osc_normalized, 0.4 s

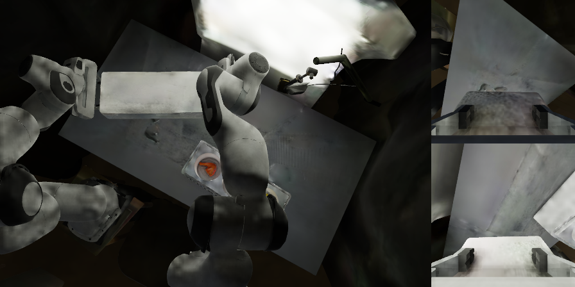R 556 27 222, -21 36 -91, -88 -47 1, 77. L 353 395 217, 21 -38 -90, 88 48 1, 77. Camera 212 -154 1340, 16 9 -98, 48 -88 0

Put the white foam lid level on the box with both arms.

[-0.183, -0.324, 0.001, -0.002, -0.010, -0.112, -1.00, -0.021, -0.248, 0.004, -0.008, 0.000, -0.117, -0.99]
